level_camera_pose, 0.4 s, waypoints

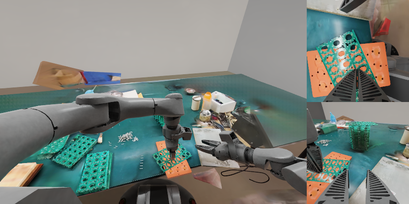R 271 567 493, -48 53 70, 82 0 57, 52. L 104 624 447, 7 100 1, 8 0 -100, 2. Base. Camera 654, 0 50 86, 100 0 0
R568642373452553570582500557052 L526656362507600501508500400002 B500500500

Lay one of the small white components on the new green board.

R568642373452553570582500557054 L526656362507600501508500400016
